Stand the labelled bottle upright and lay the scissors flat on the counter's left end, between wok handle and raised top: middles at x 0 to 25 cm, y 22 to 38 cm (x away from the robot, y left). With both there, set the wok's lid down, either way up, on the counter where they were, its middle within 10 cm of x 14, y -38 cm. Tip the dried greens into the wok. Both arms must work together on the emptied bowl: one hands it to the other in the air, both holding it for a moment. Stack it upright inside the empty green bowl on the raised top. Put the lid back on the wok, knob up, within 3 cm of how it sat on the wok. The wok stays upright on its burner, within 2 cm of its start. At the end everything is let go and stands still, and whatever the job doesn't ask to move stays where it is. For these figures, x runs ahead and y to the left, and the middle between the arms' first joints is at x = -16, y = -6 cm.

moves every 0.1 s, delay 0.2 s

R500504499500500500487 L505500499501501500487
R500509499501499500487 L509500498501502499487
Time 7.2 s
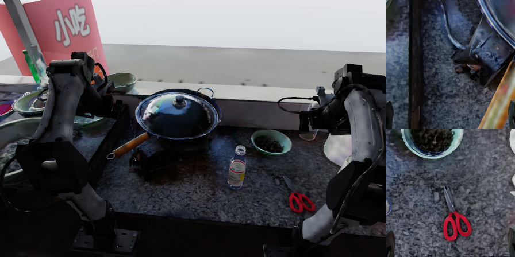C537 R601613395505588546600499491098 L424610411503587549600501490098

R501522497502498500492 L523501496503506498492
R500529495504496500500 L534499494506508497500
R500541494507494501500 L551498491510512495500
R501549496511492501500 L561495491513513493500
R501560498513490501500 L571497492514515491500
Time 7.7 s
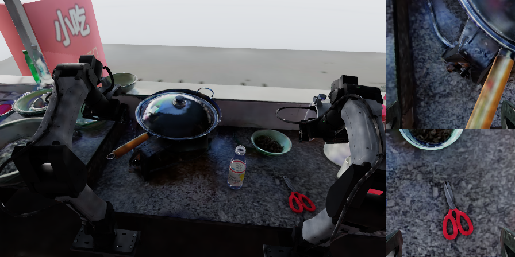C537 R601623393504589545600499493085 L432613409509587548598500482086

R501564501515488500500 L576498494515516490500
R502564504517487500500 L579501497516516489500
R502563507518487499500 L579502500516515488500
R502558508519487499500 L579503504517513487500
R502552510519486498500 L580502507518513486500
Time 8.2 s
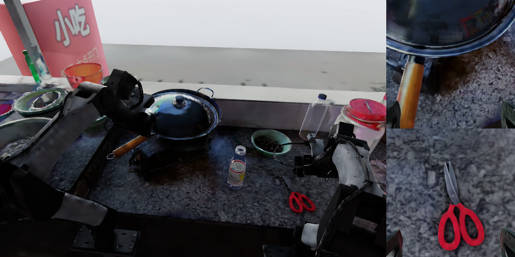C537 R602658384497586550600503500085 L467618399535579551586495449086

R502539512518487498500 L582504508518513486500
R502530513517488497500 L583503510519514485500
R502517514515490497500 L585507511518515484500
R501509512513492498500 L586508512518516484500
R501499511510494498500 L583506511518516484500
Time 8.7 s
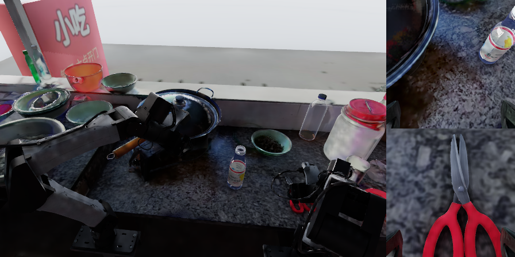C537 R602680383491580559599503510085 L498628395555567549570495429086

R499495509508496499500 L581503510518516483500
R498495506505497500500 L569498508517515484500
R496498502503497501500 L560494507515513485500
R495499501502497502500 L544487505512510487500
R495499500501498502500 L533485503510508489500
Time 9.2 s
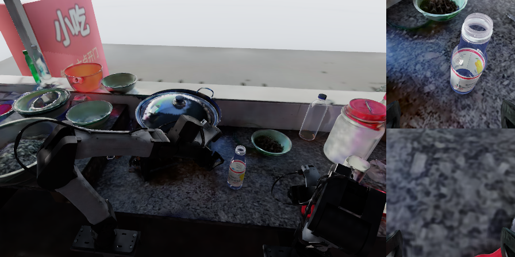C537 R603680385492576564599499513085 L522639395569557545556498417086

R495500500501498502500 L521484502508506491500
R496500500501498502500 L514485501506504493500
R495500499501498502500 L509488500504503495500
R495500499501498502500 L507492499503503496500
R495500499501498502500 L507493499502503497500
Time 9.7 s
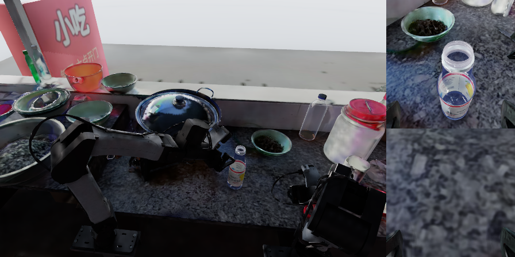C537 R603680385492576565599499514085 L531638396576547544551500414086

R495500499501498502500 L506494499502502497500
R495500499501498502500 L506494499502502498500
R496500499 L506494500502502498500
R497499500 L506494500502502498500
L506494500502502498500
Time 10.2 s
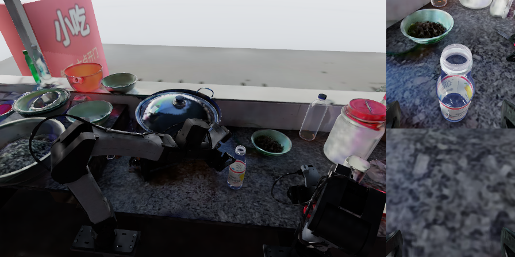C537 R602680385491576565599499515085 L531637396577547544550499413086

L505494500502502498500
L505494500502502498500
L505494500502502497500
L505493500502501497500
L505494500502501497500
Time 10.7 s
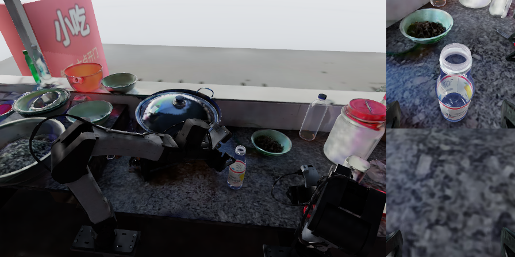C537 R602680385490575565599500516085 L531638396577547544550500413086

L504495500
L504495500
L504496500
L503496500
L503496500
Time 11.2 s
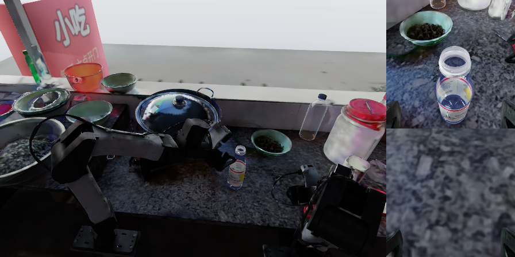C537 R602680385490575565599500516085 L532637396577546544549500413086

L504496500
L503496500
L503496500
L503496500
L503496500
R503500499500502500500 L507499502
R505500498499504500500 L511501505
R511500495499510501500 L519508509
R516501492498515501500 L525509512
R524502487496523501500 L530505515
R530504483494529501500 L532501516503501497500
R534506481493533501500 L532499517503501496500
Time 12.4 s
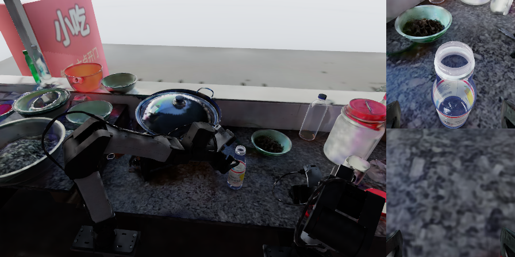C537 R605678385494574567600500508085 L537643398577548543549500413086

R536506479492535501500 L532500517503501496500
R532507480492533501500 L527499514502501496500
R530506481493530501500 L522498511502501497500
R524505485495523500500 L514493506502501497500
R520503488496518499500 L509490504502501497500
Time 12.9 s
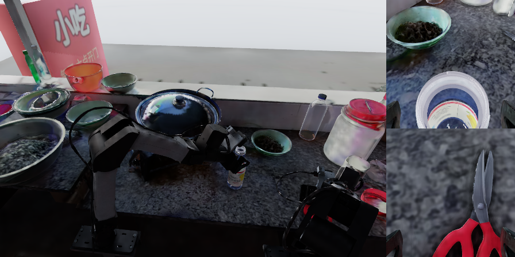C537 R614679379515578561597502474085 L547649404577547543549500413086

R514502493497512499500 L506490502502501497500
R510501495498508499500 L506490502502501497500
R508500497498506498500 L506491502502500497500
R507500497498505498500 L505491502
R507500498498504498500 L505492501
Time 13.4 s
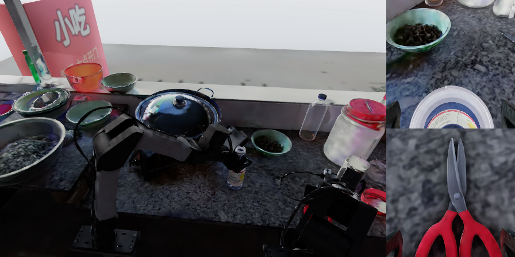C537 R618680376523580555591502459085 L549649404578546543548500413086

R507500498499504498500 L504493502
R506499498499503498500 L504493502
R506499499499503498500 L504494502
R506499499499503498500 L504494502
R506499499499503498500 L504494502
R506499499499503498500 L503494502
R506499499499503498500 L503494502
R506499499499503498500 L503494502
R505499500 L503495502
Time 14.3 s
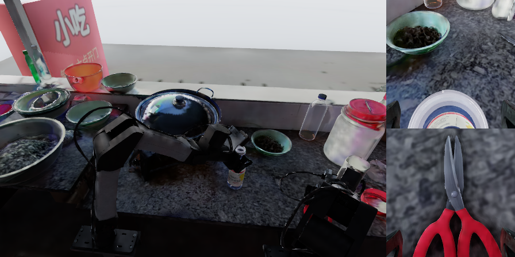C537 R619680376524581554591502458085 L549648404578545543548500412086

R504499500 L503495502
R503499501 L503495502
R503498501 L503496502
R502498502 L502497501
R502498502 L502497501
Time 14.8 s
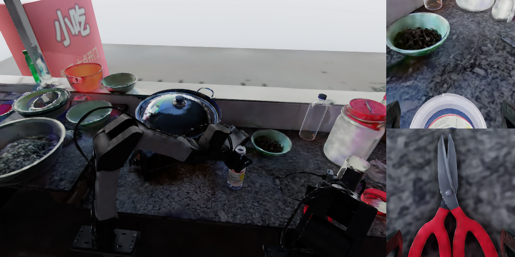C537 R620680375526581553590500456085 L550647404578545543548500412086

R502498502 L502498501
R502498502 L502498501
R502498502 L502498501
R502498502 L502498501
R502498502 L502498501
R502498502 L501498501
R502498502 L501498501
R502498502
R502498502
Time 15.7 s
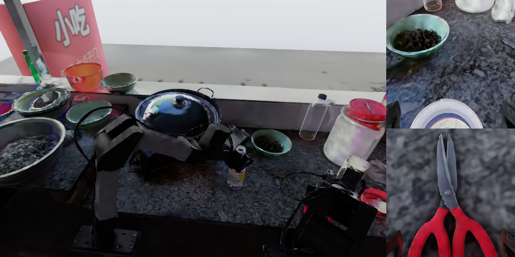C537 R620680375526581552590500456085 L550647405579544543548500412086

R502498502
R502498502
R502498502
R502499503501499499475
R503499505501499499475
R503500508501499499486
R504501510
R505499511
R506498512503499498500
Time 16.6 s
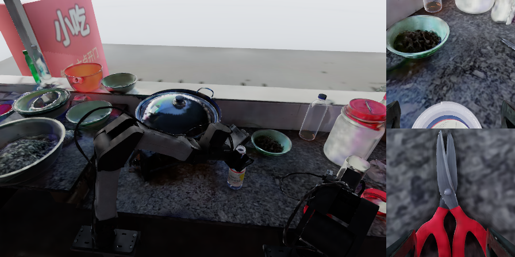C537 R620681375525582551590501456061 L550647405579544543548500412086

R507497513503498497500
R507496513503498497500
R506496514503498497500
R507495515503498497500
R507495514503499497500
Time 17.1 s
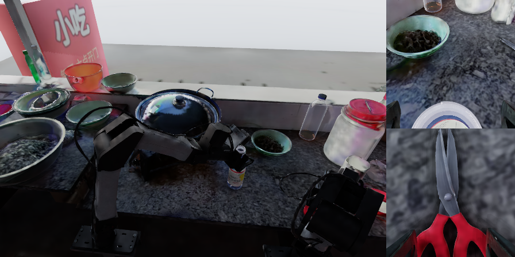C537 R621684377524583551590501456061 L550647405579544543548500412086

R507496514503499498500
R506496514503499498500
R506496513503499498500
R506497513503499498500
R506497514503499497500
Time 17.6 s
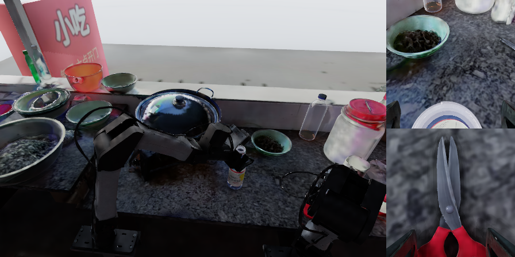C537 R622685380523583551590501457061 L550647405579544543548500412086

R506497513503498498500
R506498513503499498500
R506499513503499497500
R505499512503499498500
R505500510503499498500
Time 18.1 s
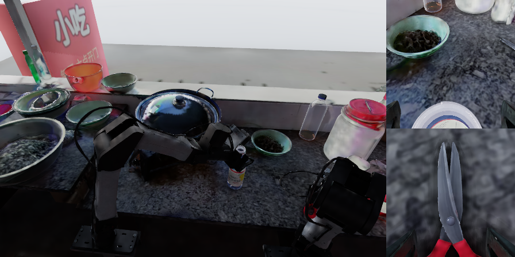C537 R622686382523582552591501458061 L550647405579544543548500412086

R505501509503499498500
R504501508503499498500
R503504506
R501507504
R499508502
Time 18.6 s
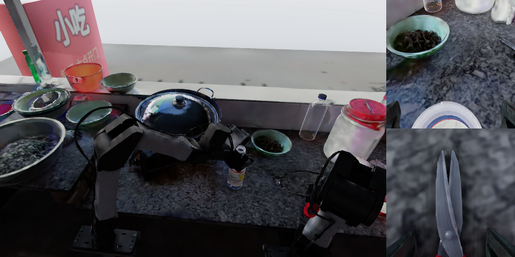C537 R624687384524581553591500458061 L550647405579544543548500412086

R497511499
R500500500500500500500
R500500500
hold
hold
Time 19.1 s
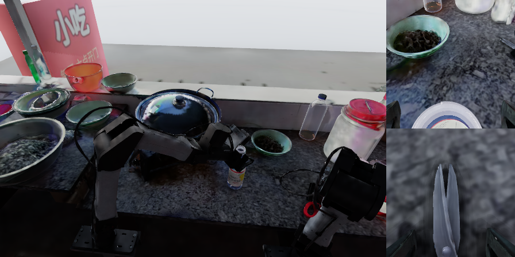C537 R626687386526579556591500458061 L550647405579544543548500412086

R499501499500500500460 L500500500500500500460
R499500499500500500460 L500500500500500500460
R500500499500500500460 L500500500500500500460
R499501499500500500478 L500500500500500500480
R499501499500500500481 L500500500500500500488
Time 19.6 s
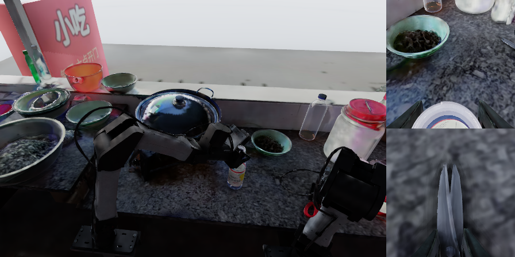C537 R626687386526579556591500458020 L550647405579544543548500412038

R499501499500500500481 L500500500500500500490
R499501499500500500481 L500500500500500500490
L500500500500500500490
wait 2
R499496499 L500495500
R499492499 L500490500
R499486499 L500475500
R501480501 L499462500
R503476503 L491443497
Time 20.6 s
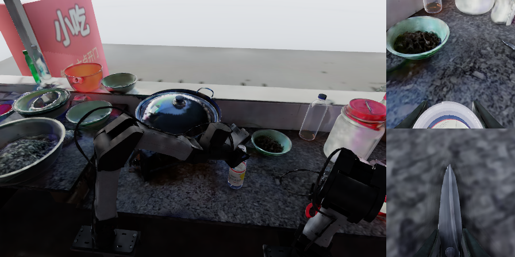C537 R625687385525580555591500458020 L551645405579544543548500412037

R504474505 L482427493500499500490
R502475504 L464417487500496500490
R501477502 L450416482500495500490
R501476502 L438425479499493502490
R501475502 L433435479497491504490
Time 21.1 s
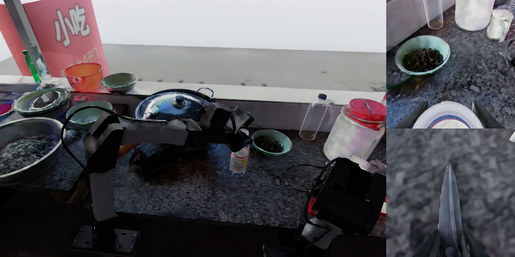C537 R625680386526579555591500458020 L548623404579542544549500413037

R490475501501495500490 L430442482496490505490
R477476499502490500490 L428447483496489505490
R454484496502480501490 L422453486496487505490
R435490494503471502490 L417458487496486505490
R418499490503464503490 L410467493496483505490
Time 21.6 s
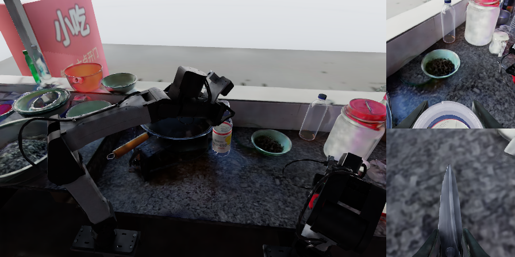C537 R620671385523578558593499463020 L524589397576539553557500418037

R408506484502460504490 L406474497495481505490
R405507483502458504490 L404486502495480505490
R406505483502459504490 L404494505495479504490
R408504483502460504490 L405504508495479504490
R410504483502462504490 L409508508495481503490
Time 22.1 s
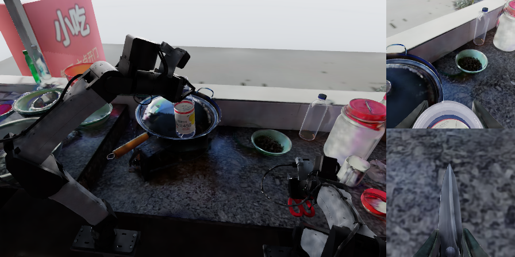C537 R586669383490574567599500514020 L489574402559539570577500436037

R414503484503465503490 L413508508496483503490
R417500489505467503490 L418509507497485502490
R418497495506471504490 L423509507497487502490
R416494500508473505490 L427508507497488501490
R412489505510476507490 L431511508498490501490
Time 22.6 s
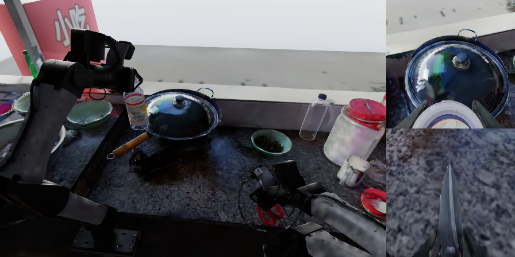C537 R549673374454575548575504566020 L448574412528542586595500469037

R406480511512479510490 L433512510499490500490
R400473518514483513490 L445531511499493500490
R397471519513485515490 L455550513500495500490
R397474518511489515490 L476570512
R398478516509491514490 L490572509504502502490
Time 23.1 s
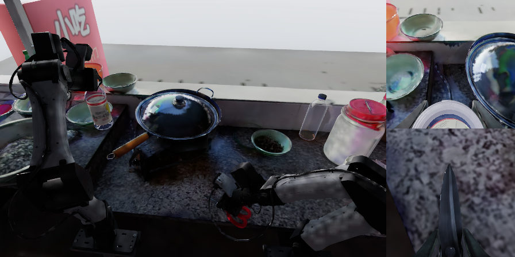C537 R520678371443576531551503586020 L418581418508546588600498492037

R399481514508494512490 L500567507508503504490
R401484513507495511490 L502563507511503505490
R405486513506498511490 L501558509511503505490
R409489513505499510490 L500556510510502505490
R414492514504502509490 L500543510510502505490
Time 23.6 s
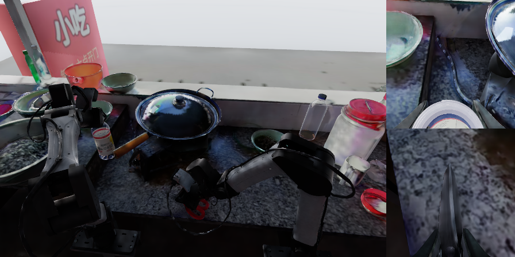C537 R479677376432568527537501593020 L414622419508552585600495494037

R416493515504504509490 L501533509510502505490
R421496515504507509490 L500519507510501504490
R425499516503508508490 L500513505509501504490
R435503516503508506490 L500513503507501503490
R442505518502507505490 L501517502505501502490
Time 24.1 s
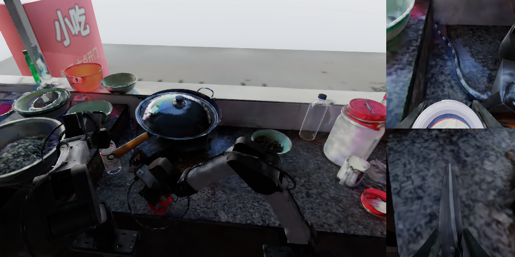C537 R445677382426560531539500592020 L414640422508548587600497493037

R455507517502506504490 L502518501504501501490
R464509517502504504490 L502517500503501501490
R476510513502503503490 L502509500503501501490
R482512509 L502503500503501501490
R490513505 L502500499
